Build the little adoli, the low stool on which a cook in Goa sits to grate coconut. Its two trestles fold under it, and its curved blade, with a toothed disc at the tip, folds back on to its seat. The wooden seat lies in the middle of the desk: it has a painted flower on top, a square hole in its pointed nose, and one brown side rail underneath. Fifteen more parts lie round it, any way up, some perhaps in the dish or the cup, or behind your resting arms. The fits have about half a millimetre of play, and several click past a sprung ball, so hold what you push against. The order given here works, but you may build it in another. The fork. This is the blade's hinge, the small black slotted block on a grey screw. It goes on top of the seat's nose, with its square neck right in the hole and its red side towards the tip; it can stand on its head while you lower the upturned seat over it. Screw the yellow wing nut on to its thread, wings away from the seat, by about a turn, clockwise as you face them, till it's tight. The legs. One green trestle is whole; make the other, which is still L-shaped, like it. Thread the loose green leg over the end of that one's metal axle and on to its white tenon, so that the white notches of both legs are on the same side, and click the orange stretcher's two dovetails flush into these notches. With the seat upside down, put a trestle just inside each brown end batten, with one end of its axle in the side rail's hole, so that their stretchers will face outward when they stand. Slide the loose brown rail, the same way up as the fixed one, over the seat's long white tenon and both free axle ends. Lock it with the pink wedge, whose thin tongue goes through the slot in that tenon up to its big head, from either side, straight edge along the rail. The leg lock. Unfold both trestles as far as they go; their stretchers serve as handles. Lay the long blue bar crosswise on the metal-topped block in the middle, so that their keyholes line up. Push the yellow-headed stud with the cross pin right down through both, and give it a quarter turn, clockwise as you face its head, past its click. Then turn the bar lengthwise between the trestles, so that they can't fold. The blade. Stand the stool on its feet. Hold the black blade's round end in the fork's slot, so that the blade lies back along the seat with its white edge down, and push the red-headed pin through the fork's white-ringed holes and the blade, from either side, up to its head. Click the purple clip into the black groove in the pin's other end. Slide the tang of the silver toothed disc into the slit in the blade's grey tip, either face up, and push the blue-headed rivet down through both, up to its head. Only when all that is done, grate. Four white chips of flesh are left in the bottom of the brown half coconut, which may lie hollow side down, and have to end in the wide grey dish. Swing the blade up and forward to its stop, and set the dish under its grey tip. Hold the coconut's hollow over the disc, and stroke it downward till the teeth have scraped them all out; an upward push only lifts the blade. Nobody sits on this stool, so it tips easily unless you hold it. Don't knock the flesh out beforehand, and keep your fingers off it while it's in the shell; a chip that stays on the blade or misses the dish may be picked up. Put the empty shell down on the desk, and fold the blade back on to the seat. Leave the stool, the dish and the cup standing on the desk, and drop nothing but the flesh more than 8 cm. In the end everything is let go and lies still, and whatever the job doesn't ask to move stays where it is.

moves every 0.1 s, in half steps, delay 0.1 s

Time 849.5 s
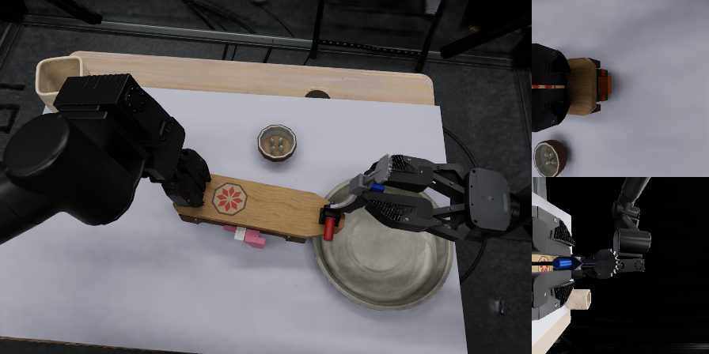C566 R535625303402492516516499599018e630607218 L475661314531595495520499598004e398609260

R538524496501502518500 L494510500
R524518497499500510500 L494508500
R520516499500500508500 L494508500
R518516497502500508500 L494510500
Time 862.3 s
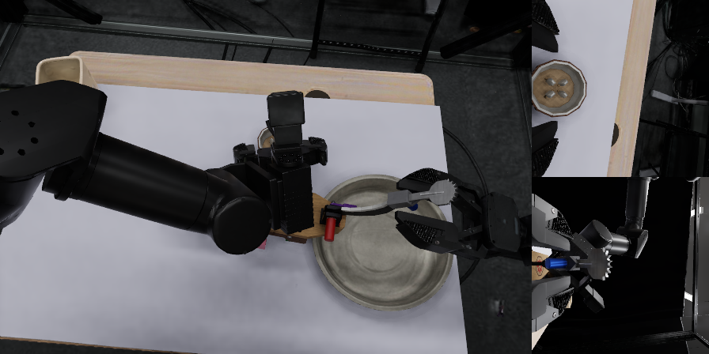C566 R546632301406471516517500599034e624620216 L506676347492571570599500511083e440586288

L504506502e494518498
L504506500e492518498
L502506504
L502504504
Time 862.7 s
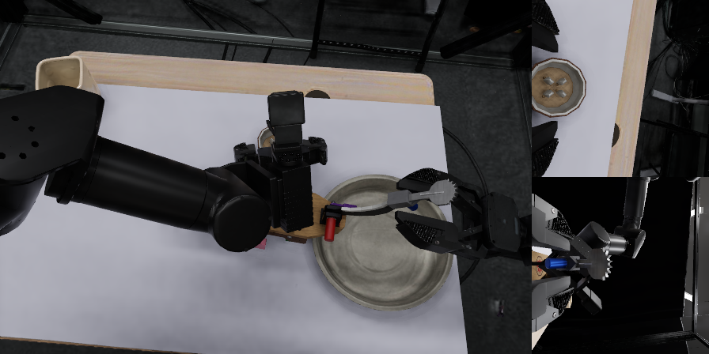C566 R546632301406471516517500599034e624620216 L506677348492571570599500511083e439589287

L502504504
L504504504
L504506504
L504506502e496516498
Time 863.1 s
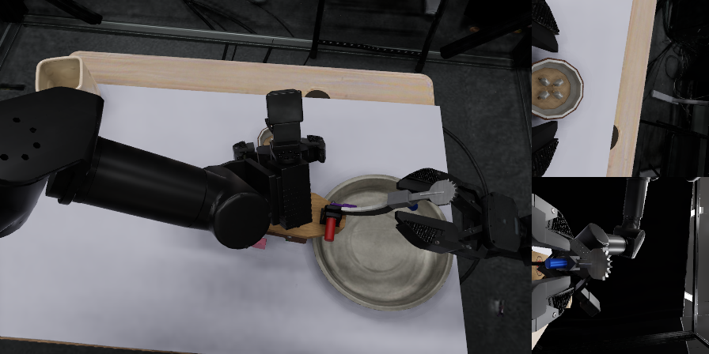C566 R546632301406471516517500599034e624620216 L505678349492570570599500512083e439590287

L504506502e494518496
L502506504
L502502504
hold
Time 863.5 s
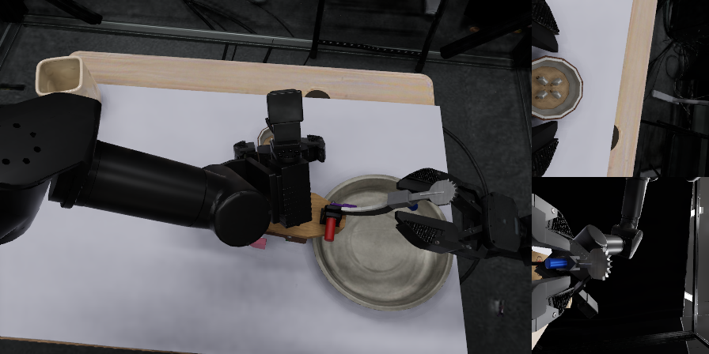C566 R546632301406471516517500599034e624620216 L505680350492571570599500511083e439592287

L504500498
L504500498
L504498498
L504498498
L504498498
L504498498
L504498498
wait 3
L502500500500502502460
L500500500500502500460
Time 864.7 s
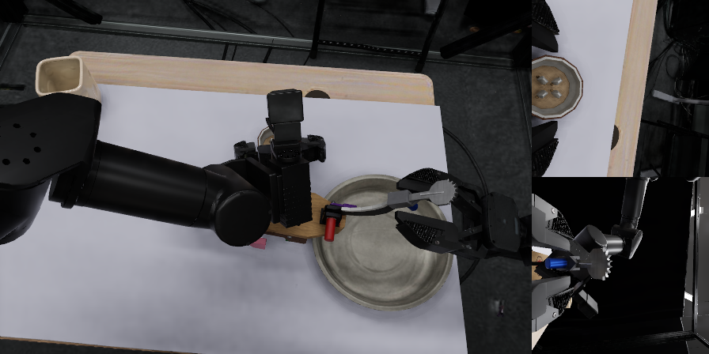C566 R546632301406471516517500599034e624620216 L506679350492571570599500511081e439592287

L500500502500500500460
L498502500500498500460
L498500502500498500460
L498500500500500500460
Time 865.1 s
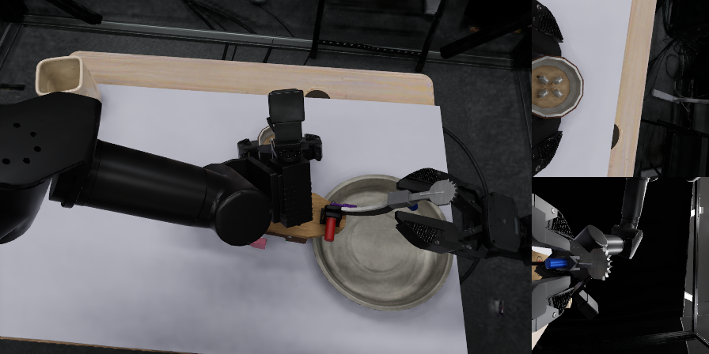C566 R546632301406471516517500599034e624620216 L506679350492571570599500511072e439591287

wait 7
L500490500
L500478498
L500470498
L502466498500500498490
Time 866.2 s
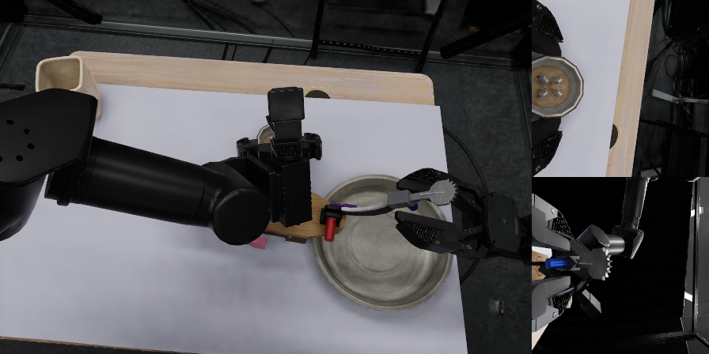C566 R546632301406471516517500599034e624620216 L506677350492571570599501510072e438590287

L502470500e480492499
L500472494498502494490e470496494
L501476484497504490490
L501476482499506488490
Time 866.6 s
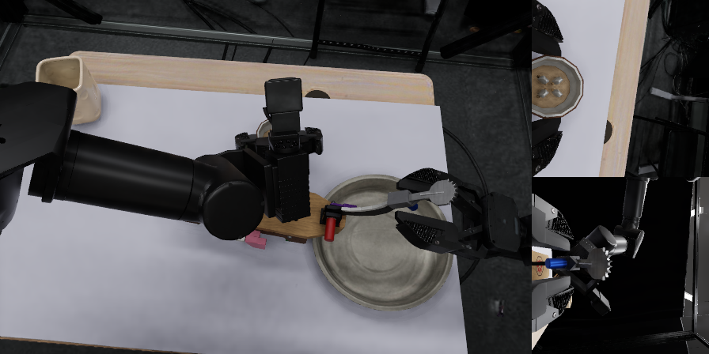C566 R546632301406471516517500599034e624620216 L505671349495571570600498509072e434588286

L501474484499506488490
L499474484499504490490
L501472484499504490490
L502482490498504492490
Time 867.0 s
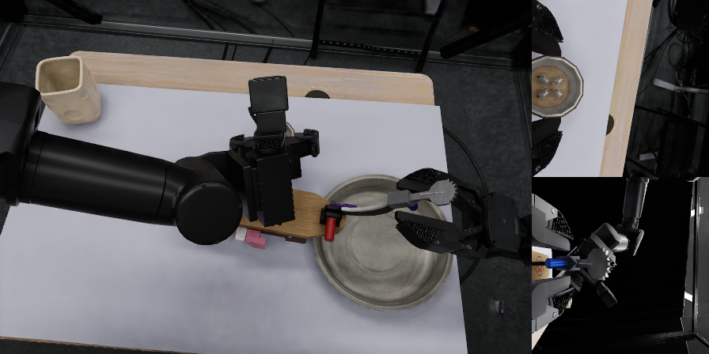C566 R546632301406471516517500599034e624620216 L505667345503572569599491505072e426586285

R508502500 L501482490498504492490
R516504499 L499480484499506490490
R520508499 L499476480499506488490
R520508497 L499474482499504488490
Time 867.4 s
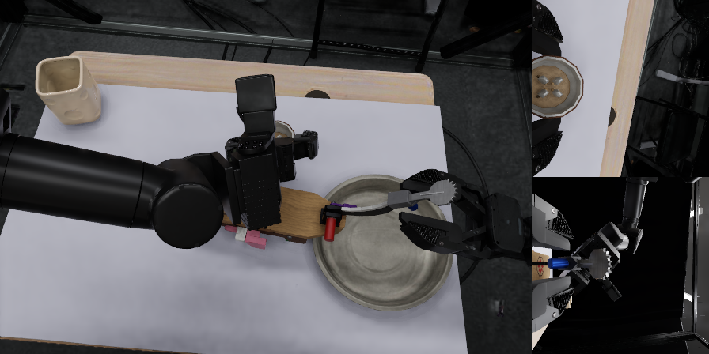C566 R548632301406471515516500599034e624619216 L505663342511573568599484502072e421584283

R522508497 L501474482499506488490
R522506499 L499474482499506488490
R516504501 L499484486498504492490
R514504497 L501484486498504492490
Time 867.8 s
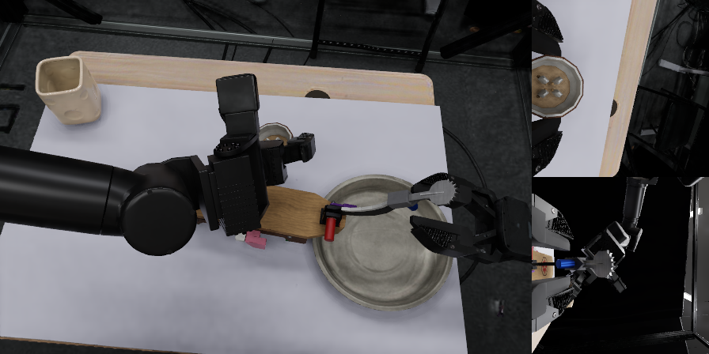C566 R551634300406471515516500599034e624619215 L505659338519572566597476498072e413583280

R516506493498502500500 L501482480497506488490
R518508493 L497478480497506486490e459508476
R518508491498500498500 L497478480499506488490e461510474
R518508493 L499480478499506488490
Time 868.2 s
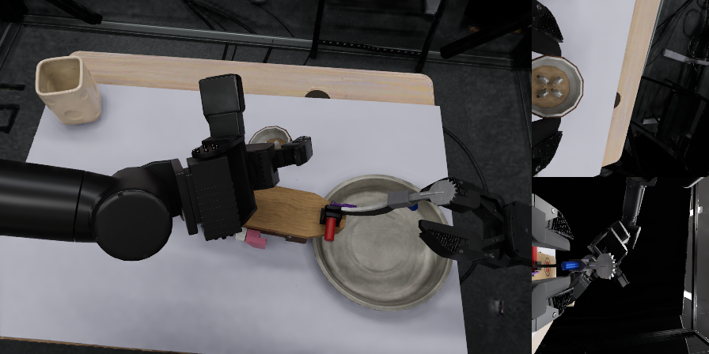C566 R555635298405472516517501599034e625618214 L505655334529571564594468494072e406583276

R516506495 L501484480499506490490
R507504486494502498500 L499488484499504490490
R499502478490504496500 L499486484499504490490
R494500470490502494500 L499488484497504490490
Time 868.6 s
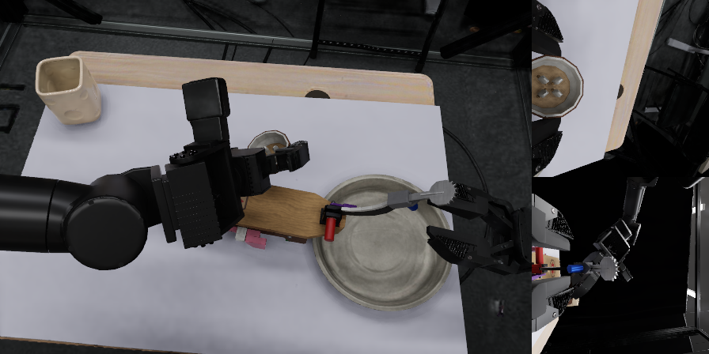C566 R557636297405474518518503598034e627615212 L505652330535570562592462491072e401584272

R492502468492500496500 L499488484497504490490
R494502468492502496500 L499486484499504490490
R494504468490502496500 L499486484499506490490
R494504470492500496500 L499488486498506492490
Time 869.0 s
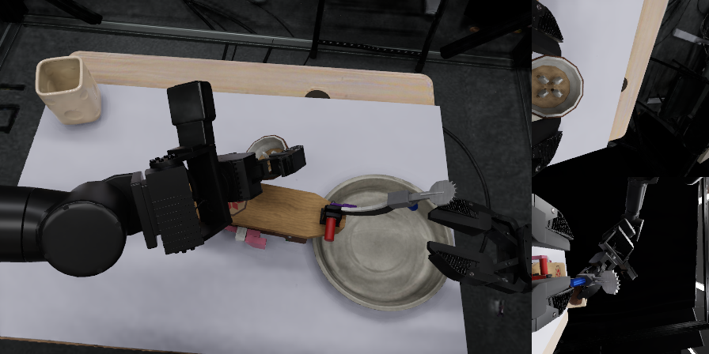C566 R556636290405479522520509597034e631606208 L505650326544568559588454488072e396584267

R487502473492502496500 L497488486499504490490
R483500473490502494500 L499486482499506488490
R481500471490502494500 L497488478497506488490
R481500471490502496500 L497488480497504488490
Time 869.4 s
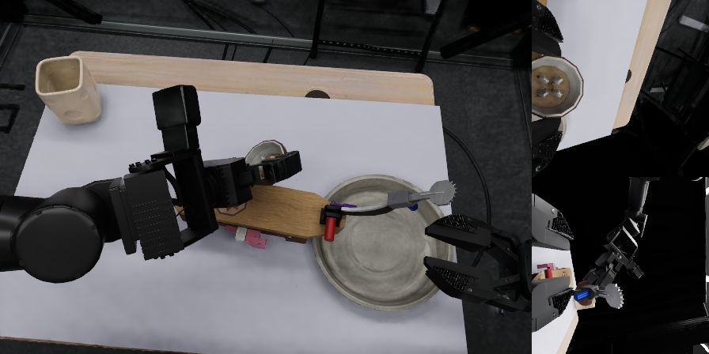C566 R554636285404485525523513596034e634598207 L504648323551565556583447485072e392584262

R481500471490500496500 L499486480499506488490
R483500473490500496500 L499488480499506490490
R479498483492502496500 L497490482497504490490
R473498487492502496500 L497490482497504490490e481512473
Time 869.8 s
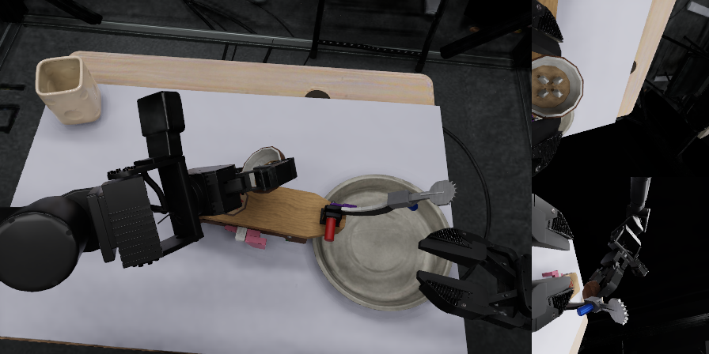C566 R550636281404490527525519595034e636590206 L504645318559561553578440482072e387584257

R469496488492500496500 L497490482499506490490e481512471
R469496488492500496500 L499490482499506490490
R470494491492502498500 L497490482499504490490
R471496489492502498500 L499490482499504488490
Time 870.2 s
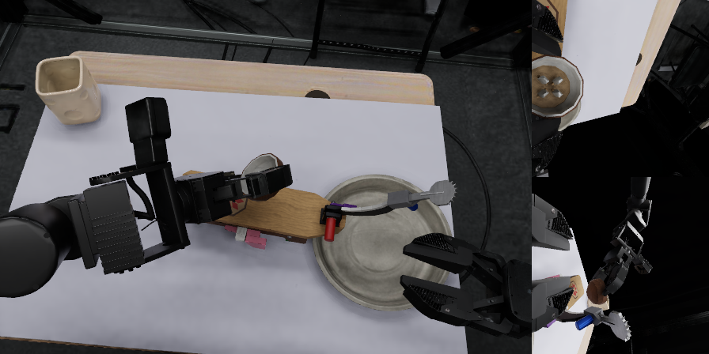C566 R545635280404494529527522594034e637586207 L504643315564558550574435480072e384585252

R475496489494500496500 L499494484499504490490
R474496493494500496515 L497496484496504492490
R472496495494502498515 L497496484496506492490
R468492494496502498512 L497494484498506492490
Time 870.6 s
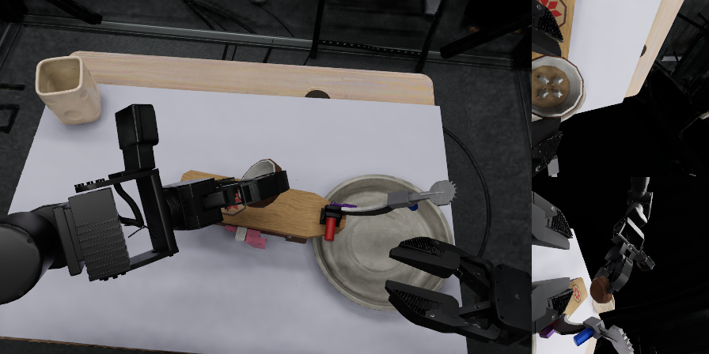C566 R540635278405498531529526592040e637582208 L504641312570553547568430478072e382585248

R470494494494500496505 L497494486498504492490
R470494496494500496500 L497494484496504492490
R470492498496502498500 L497496482497504490490
R468490494496500498500 L497496482499504490490
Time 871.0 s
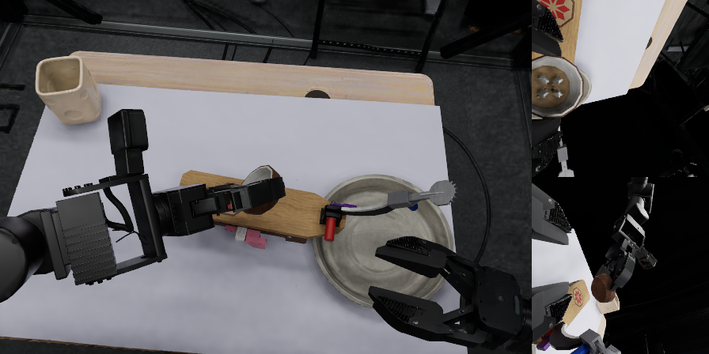C566 R534634278405501532531529591048e637581208 L503640309575549544562425477072e380585244

R480494497 L499500488
R482494501498500498519 L499500488498504496490
R476496505496502496519e500500504 L499496484496506492490
R470492502496502498515 L497496484497504490490
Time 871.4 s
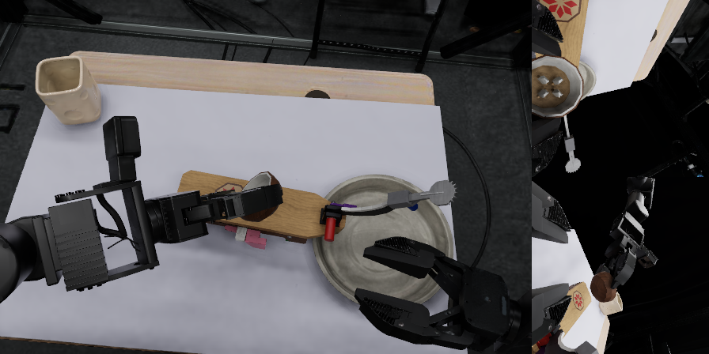C566 R530633278405504532532531590056e637581208 L503639305579545541557422475072e379585242

R470494502496500498506 L497496486497504490490
R468494502496500498500 L497498482496504492490
R470490504496502498500 L495498484498504492490
R470492502 L497498482499504490490
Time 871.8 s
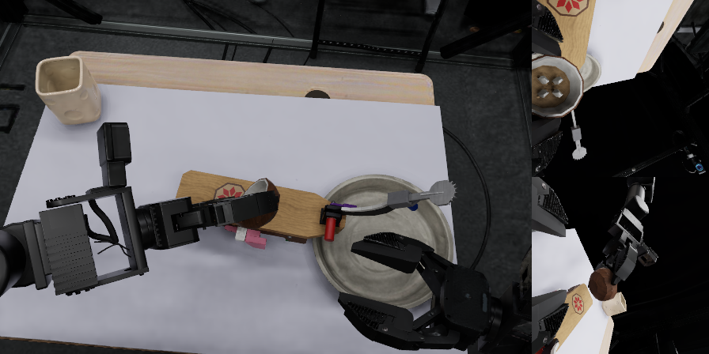C566 R523633278406508533534534588067e637583208 L503637302584539537550417474072e377585238

R470494504498500500516 L497498484497504490490
R472494509498500498516 L497498484496504492490
R471492511498502498513 L497498484496504492490
R471492511498502500507 L497498484498506492490
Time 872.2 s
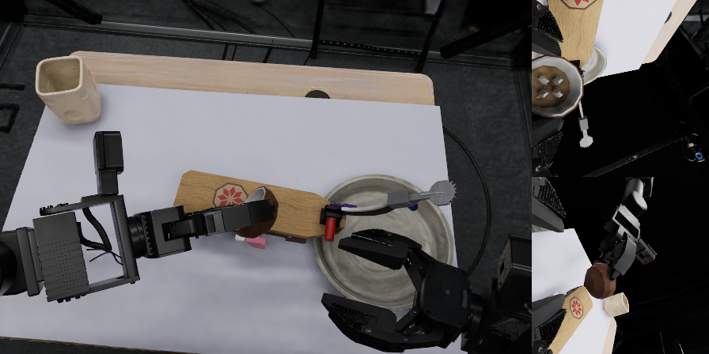C566 R517632279406510534535535587081e636588208 L503635298588533533543413474072e377585235

R472494509 L495498484498506492490
R472494509498500498500 L495498486496504492490
R474494509 L497498486496504492490
R480492507 L497500490498502494490
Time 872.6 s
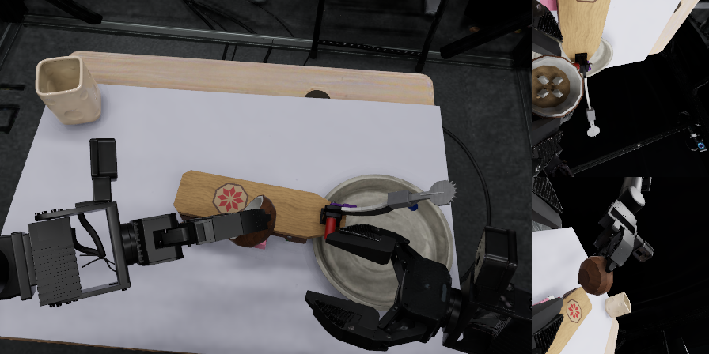C566 R512632281407512534536537586083e635594208 L502634295591529530537411473072e376585233

R484494507500502500500 L496500492498502494490
R482496507498502498500 L499498490498502494490
R482494505e490534498 L499500490498502496490
R484494505e490532498 L499500490498502496490
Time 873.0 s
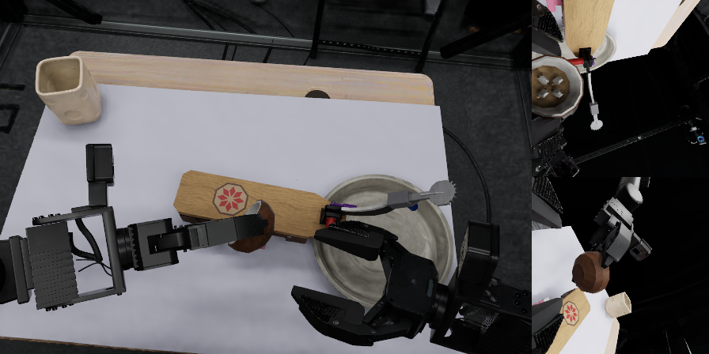C566 R509632282407513534537537585083e634600209 L502634293593525528532409473072e376585232

R486496505 L499500490498504494490
R486498505498500500500 L498500492
R488498503 L496502496498502498490
R490496503 L498500494498502496490
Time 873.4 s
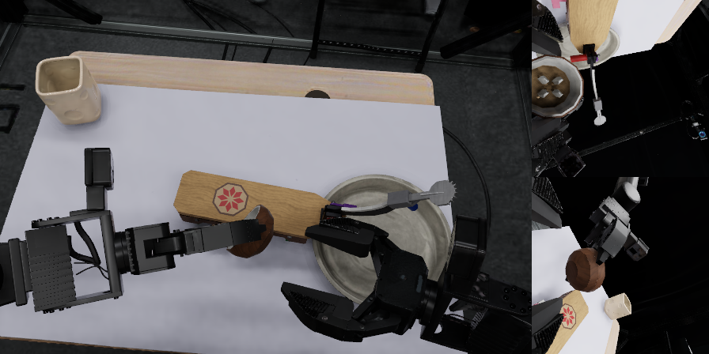C566 R506631283407513534537538585083e632605209 L502633291594522525528408473072e376585232

R490498503 L498500496
R490498503500500498500 L498502496498500498490
R492498504 L498500496
R492496502 L498500494500502498490
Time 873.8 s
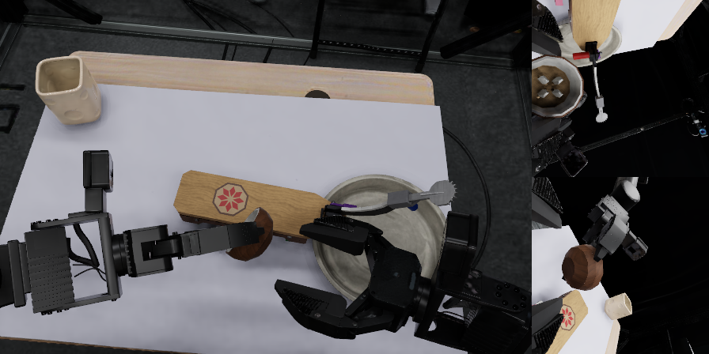C566 R504631283407514534537538585083e631607210 L501633290595520525526407474072e375585231

R492498502498500500500 L500500494500502496490
R490498501 L500502496
R490498503 L498502496498500498490
R492498504 L498498496
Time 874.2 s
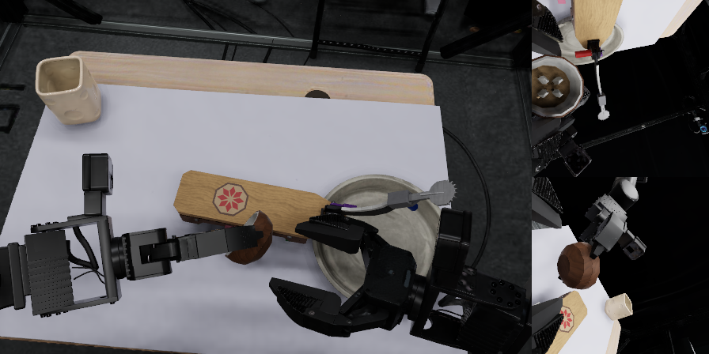C566 R502631284407515534537538584083e630609211 L501633289595518524524407473072e375586231

R494500504 L498500496498502498490
R494500504498502500500 L500500494
R492500504 L500500498498502496490
R492498502 L500500496
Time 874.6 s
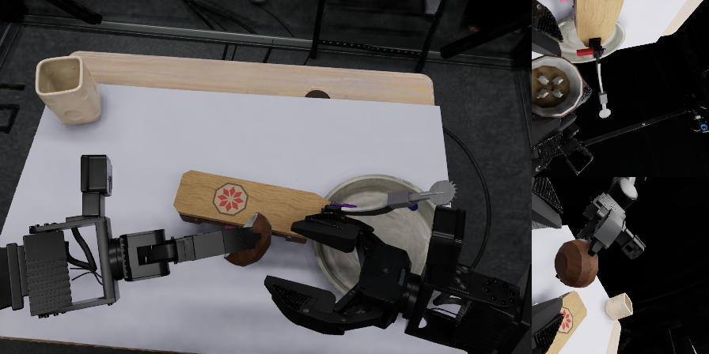C566 R501631284407515535538539584083e629611211 L501632288596516522522406474072e375586231

R496498500
hold
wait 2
R484502509502502498500
R469502514
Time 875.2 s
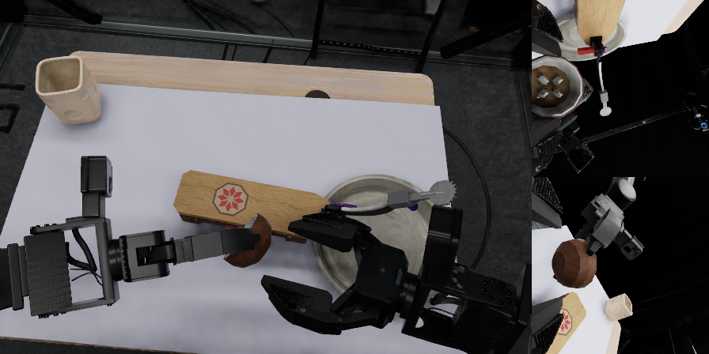C566 R500631285408515535538539584083e628613212 L501632288596516522521406474072e375586231

R473500511502502498500
R481502511
R480502509
R482502509
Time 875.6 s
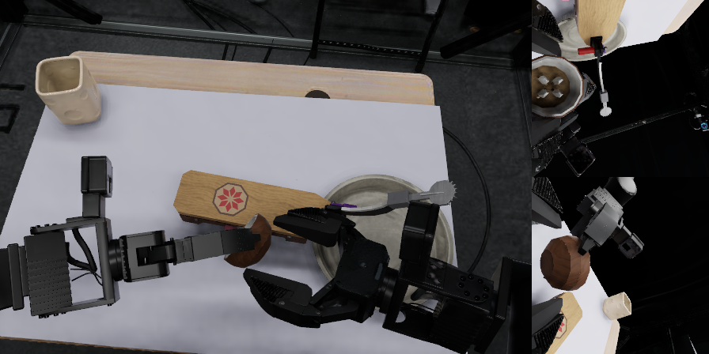C566 R495631287408516536540538584083e625619215 L501632288596516522521406474072e375586231

R492502506
R492504506
R490504507
R486504507
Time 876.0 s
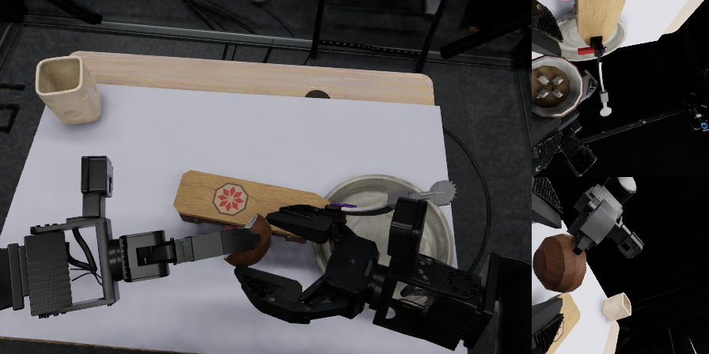C566 R492632288408516536539538584083e622622217 L501632288596516522521406474072e375586231

R488502507
R490502505
R496502504
hold
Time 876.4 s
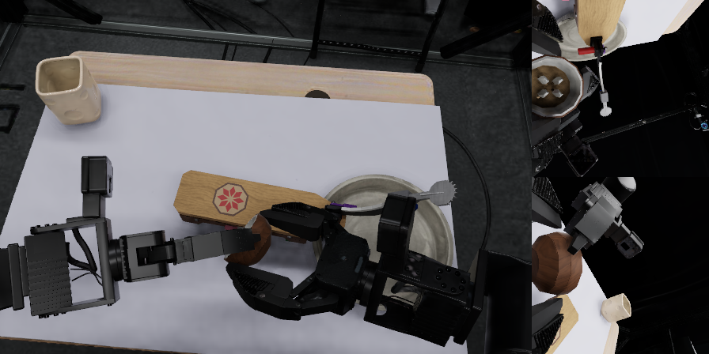C566 R490632289408516536540538584083e620624218 L501632288596516522521406474072e375586231

hold
hold
R500502502500500498460
R500500500500500500460
R500498500500500500460
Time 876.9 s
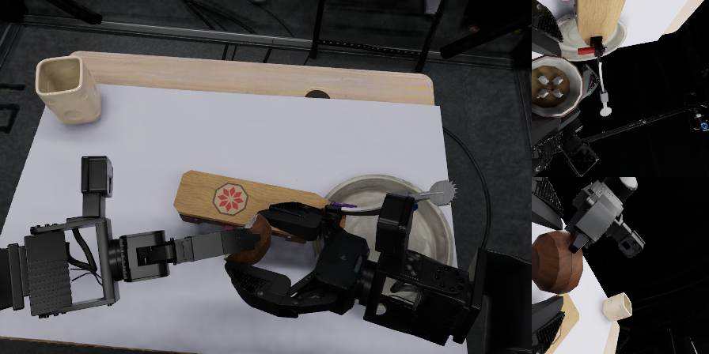C566 R490632289408517536540537584076e620624219 L501632288596516522521406474072e375586231

R500500500500500500460
R500498500500500500460
R500498500500500500460
hold
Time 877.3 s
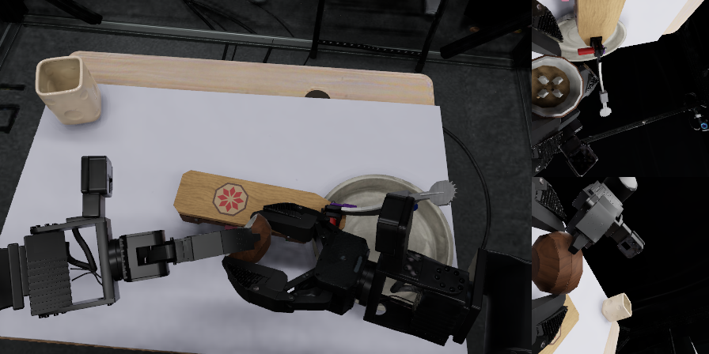C566 R490632289408517536540537584072e620624219 L501632288596516522521406474072e375586231

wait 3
L502500500500500500514
L502500500500500500512
L500500500500500500509
L498500502500498500506
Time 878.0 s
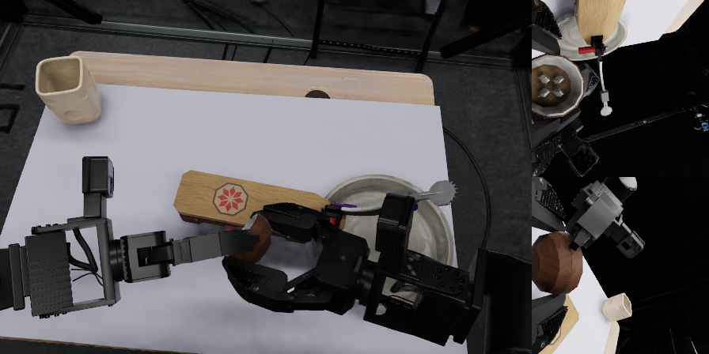C566 R490632289408517536540537584072e620624219 L501632288596516521521406474078e375586231

hold
L498502504
L496502506
L496502506
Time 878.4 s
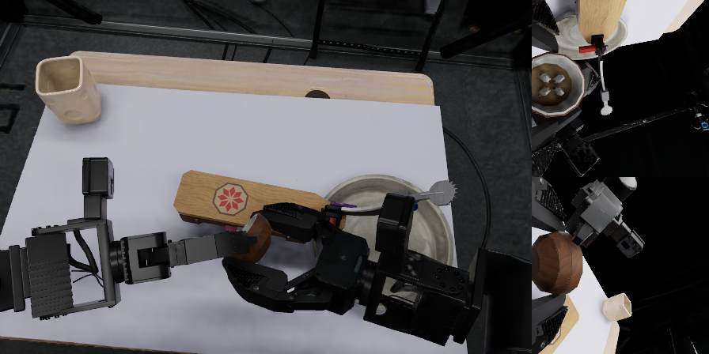C566 R490632289408517536540537584072e620624219 L502632287596515522521406474082e375586230

L498502506
L498502506
L486500503
L474498499
L466496500
L468496502
L480498505
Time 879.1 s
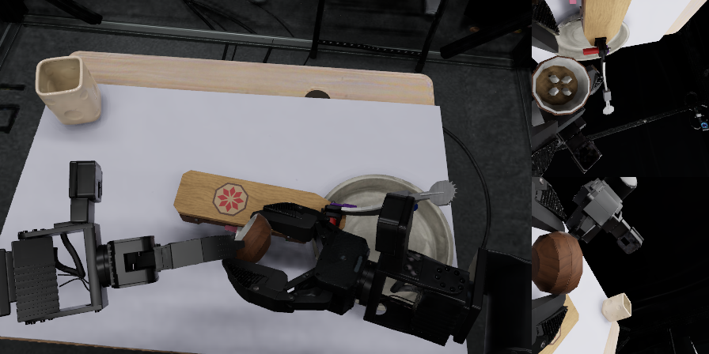C566 R490632289408517536540537584072e620624219 L497631286596515521521405475082e374585226

L482498505
L480496503
L476496505
L478496503
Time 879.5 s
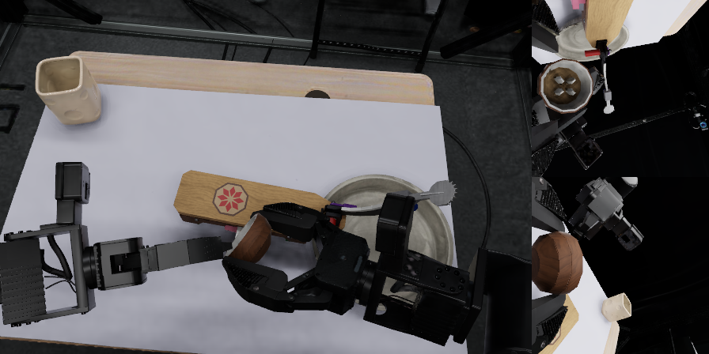C566 R490632289408517536540537584072e620624219 L494631285596515521521405475082e374584222

L480496505
L482498505
L484498505
L486498503
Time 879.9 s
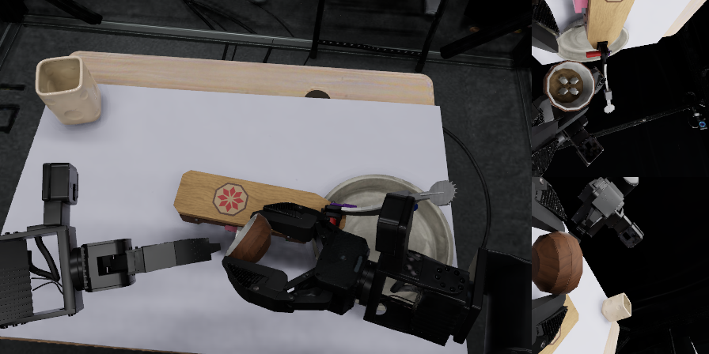C566 R490632289408517536540537584072e620624219 L491631285596515522521405475082e373584220

L486498503
L486498505
L486498505
L488498505
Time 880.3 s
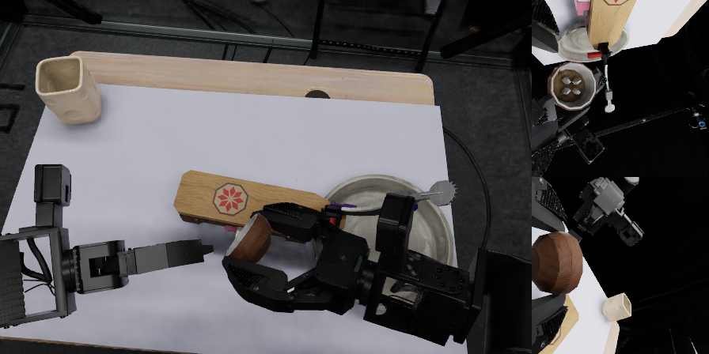C566 R490632289408517536540537584072e620624219 L489630284596515522521405475082e373583218

L488498505
L488498505
L488498505
L488498503
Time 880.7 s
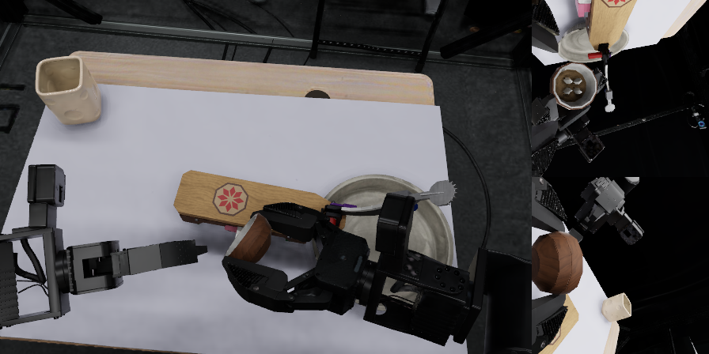C566 R490632289408517536540537584072e620624219 L487630284596515522521405475082e373583216

L488498503
L488498505
L488498505
L488500505
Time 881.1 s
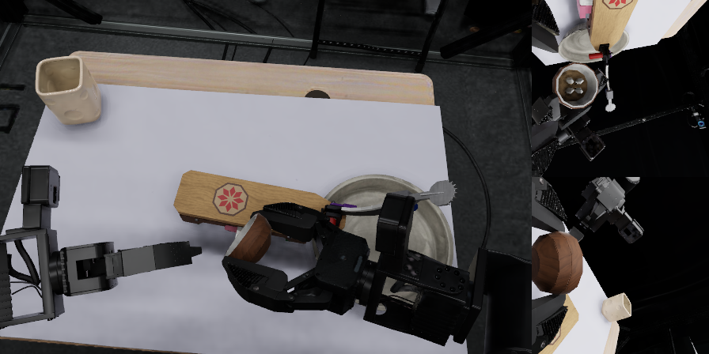C566 R490632289408517536540537584072e620624219 L486630283596515522521405475082e373583215

L490500505
L492500506
L494498506
L496498506
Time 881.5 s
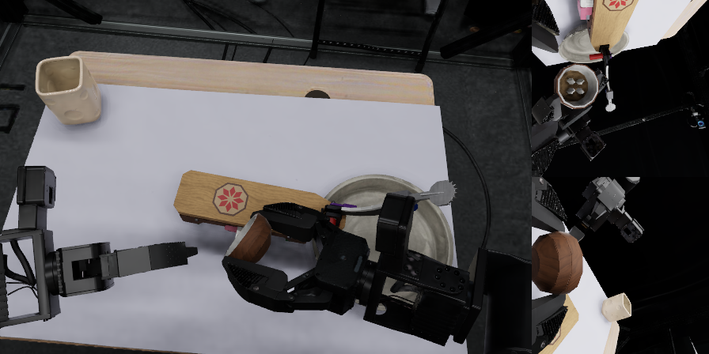C566 R490632289408517536540537584072e620624219 L485630283596515522521405475082e373583214

L496500506
L496500506
L496500506
L496500506
L496500506
L498500506
L498500504
hold
